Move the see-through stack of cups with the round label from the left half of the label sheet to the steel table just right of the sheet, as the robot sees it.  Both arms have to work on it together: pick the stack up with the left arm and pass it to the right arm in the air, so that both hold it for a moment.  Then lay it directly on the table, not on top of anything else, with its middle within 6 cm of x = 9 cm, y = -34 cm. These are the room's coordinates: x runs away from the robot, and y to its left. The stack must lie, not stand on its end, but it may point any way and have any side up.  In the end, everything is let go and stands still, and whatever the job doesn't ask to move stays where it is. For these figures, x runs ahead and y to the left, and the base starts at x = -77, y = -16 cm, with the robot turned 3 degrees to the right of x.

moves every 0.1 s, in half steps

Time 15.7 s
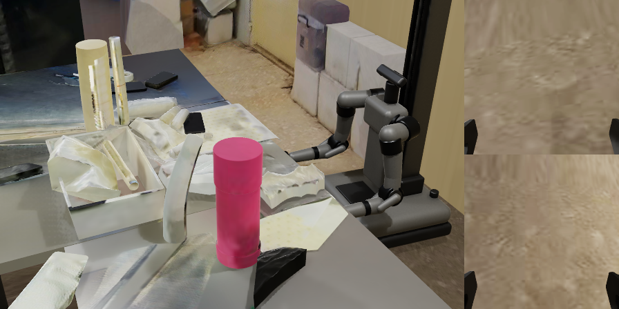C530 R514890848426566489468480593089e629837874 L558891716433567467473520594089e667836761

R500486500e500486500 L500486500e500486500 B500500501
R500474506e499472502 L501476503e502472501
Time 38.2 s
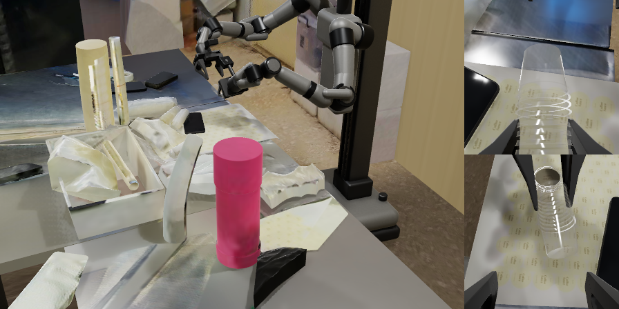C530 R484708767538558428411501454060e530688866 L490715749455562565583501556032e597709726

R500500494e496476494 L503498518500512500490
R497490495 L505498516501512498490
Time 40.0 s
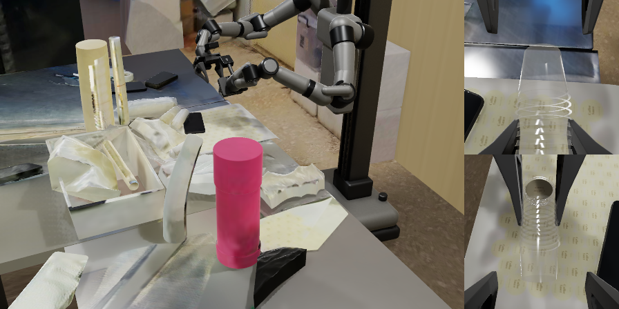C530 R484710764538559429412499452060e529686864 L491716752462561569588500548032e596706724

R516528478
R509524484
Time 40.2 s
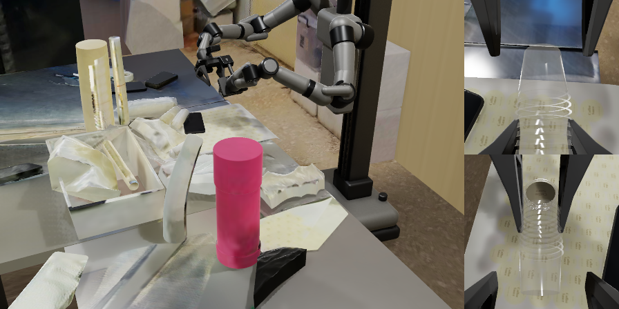C530 R485712762539559429412500452060e529687863 L491716752462561569588500548032e596706724

R508520488
R508518488
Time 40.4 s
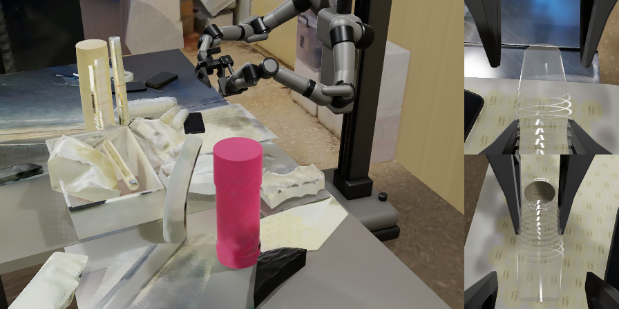C530 R486713761539559429412500452060e529688862 L491716752462561569588500548032e596706724

R507514492
R507514492
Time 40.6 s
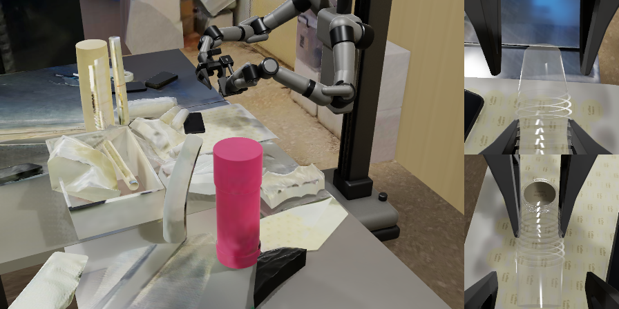C530 R486714760539558429412500452060e530688862 L491716752462561569588500548032e596706724

R508514490
R508514490e500496494
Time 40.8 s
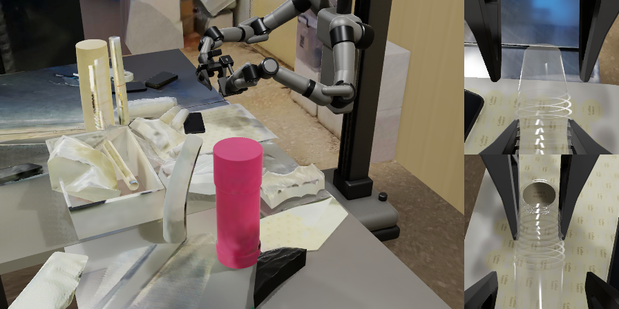C530 R487716759538559429412499452060e530688861 L491716752462561569588500548032e596706724

R506512494e499494496
R503504497
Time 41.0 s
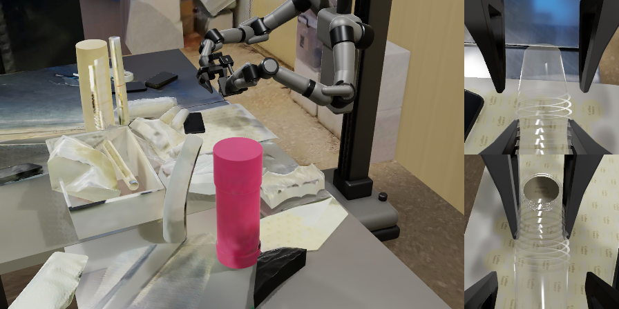C530 R487717758539559429412500452060e530688861 L491716752462561569588500548032e596706724

R501496496500498500460
R501496498500498500460
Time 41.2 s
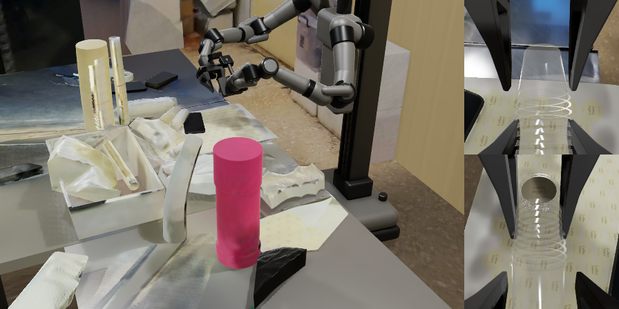C530 R487717758539559429412500452039e530688861 L491716752462561569588500548032e596706724

R504498499501498498460
R503498499501500498469
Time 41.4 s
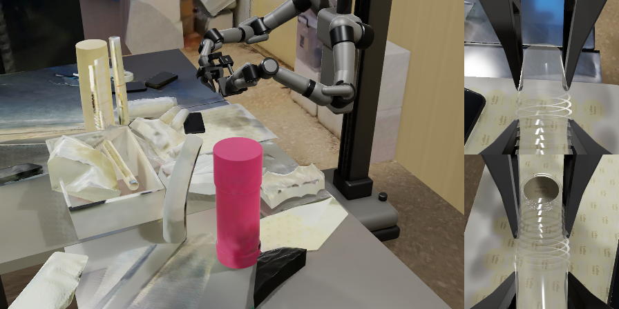C530 R487717758539559429412500452032e529688861 L491716752462561569588500548032e596706724

R503498499500500500469
R503498499500498500469
hold
hold
hold
hold
hold
R503498499
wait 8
L500498500500500500530
